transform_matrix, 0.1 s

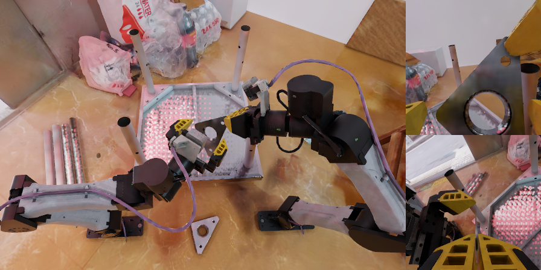R 160 -73 452, 35 86 -38, 76 -50 -42, 2. L 156 -16 405, 81 -58 7, -57 -82 -9, 94. Camera -145 4 900, 51 -2 -86, -4 -100 0
right matrix: 0.543 0.763 0.351 0.160 0.142 -0.495 0.857 -0.073 0.828 -0.415 -0.377 0.452; gripper: 0.002
left matrix: -0.109 -0.572 0.813 0.156 -0.035 -0.815 -0.578 -0.016 0.993 -0.091 0.069 0.405; gripper: 0.094

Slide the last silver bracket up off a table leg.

right gripper: 0.000
left matrix: -0.101 -0.578 0.810 0.157 -0.013 -0.813 -0.582 -0.016 0.995 -0.070 0.074 0.404
